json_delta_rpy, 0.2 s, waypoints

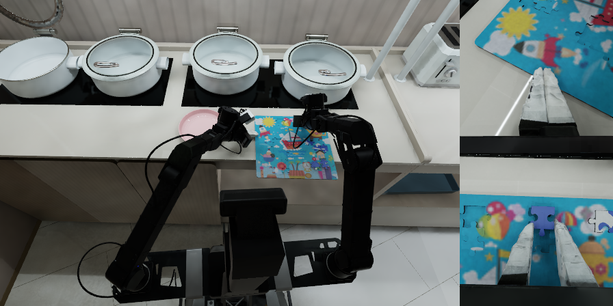R 539 -300 26, 67 -4 -74, -7 -100 -1, 26. L 490 -102 15, 36 -79 -50, -91 -41 -1, 0. Camera -113 44 809, 54 -4 -84, -6 -100 0

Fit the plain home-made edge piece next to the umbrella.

{"right": {"position": {"x": -1.4, "y": 3.2, "z": -6.0}, "rotation": {"roll": -0.1, "pitch": 0.3, "yaw": 0.1}, "grip": 0.19}, "left": {"position": {"x": 0.1, "y": 0.9, "z": -5.0}, "rotation": {"roll": 0.5, "pitch": 0.6, "yaw": 0.3}}}
